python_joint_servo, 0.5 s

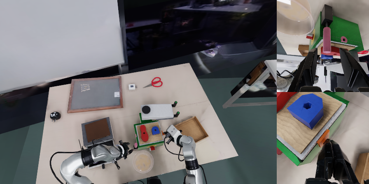R joints -32 -46 9 5 16 46 56, 352 -168 85, 47 58 -67, 76 -65 -2, 0. L joints -85 70 -72 -31 67 -50 -21, 254 38 136, 35 -49 -80, 81 58 0, 35. Camera 73 -4 1067, 50 1 -87, 3 -100 1
right.servo_j([-0.555, -0.795, 0.156, 0.080, 0.283, 0.796, 0.980])
right.gripper.move(0.000)
left.servo_j([-1.482, 1.229, -1.259, -0.533, 1.167, -0.876, -0.372])
left.gripper.move(0.035)

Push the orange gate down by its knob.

right.servo_j([-0.553, -0.803, 0.146, 0.091, 0.276, 0.783, 0.974])
left.servo_j([-1.477, 1.228, -1.255, -0.542, 1.162, -0.864, -0.385])
left.gripper.move(0.036)
